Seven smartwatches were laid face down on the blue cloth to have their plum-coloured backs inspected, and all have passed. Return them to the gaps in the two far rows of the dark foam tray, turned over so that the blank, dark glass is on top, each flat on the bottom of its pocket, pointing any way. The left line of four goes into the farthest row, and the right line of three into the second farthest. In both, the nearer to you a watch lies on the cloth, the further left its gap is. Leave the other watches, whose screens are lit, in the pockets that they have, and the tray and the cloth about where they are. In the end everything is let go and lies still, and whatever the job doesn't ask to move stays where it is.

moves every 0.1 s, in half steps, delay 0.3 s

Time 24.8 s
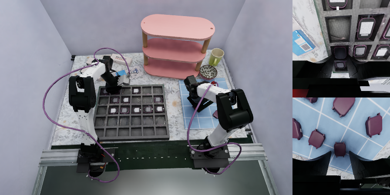C559 R572730369545587521545498411063 L442727398534594498497499400041

R500498500500498500490
R500498500500498500490
R500498500500498500490
R496472502502498504490 L498486502
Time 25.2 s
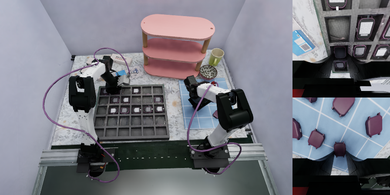C559 R572730368545587521545498411040 L442727397534594497497498400045

R492446502502496508490 L498474502
R482426503505492522490 L498452502
R473408510510488537490 L500432504
R463404518513484547490 L502408502515502491500
R459408516511482551490 L506396498527504482500
R447414515509478553490 L513390485538506472540
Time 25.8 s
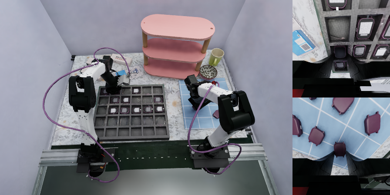C559 R570727367540589521547500412040 L442726398534594497497498400046

R437416512509476555490 L519382479546508467540
R431414514511474557490 L527386480550508463534
R429410514513474557490 L531396484552508461506
R423408515514474559490 L541408480550510461500
